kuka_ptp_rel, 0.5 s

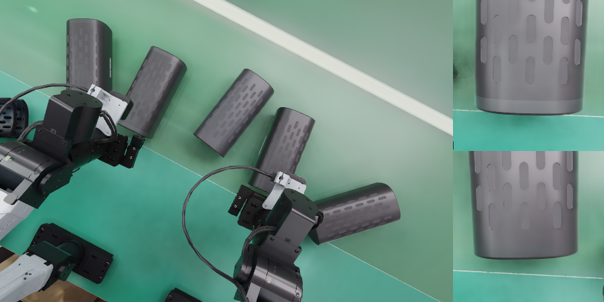R joints 1 89 64 -45 -1 -2, 348 -172 125, 36 2 -93, 6 -100 0, 98. L joints 0 85 61 -45 -1 -2, 331 182 124, 35 1 -93, 4 -100 0, 98. Camera 375 -45 715, 4 0 -100, 46 -89 2

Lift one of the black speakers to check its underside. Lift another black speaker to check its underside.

R: PTP_REL {A1 0.19, A2 16.36, A3 8.06, A4 7.86, A5 -0.16, A6 -0.20}
L: PTP_REL {A1 0.83, A2 16.02, A3 6.37, A4 9.14, A5 0.66, A6 2.76}
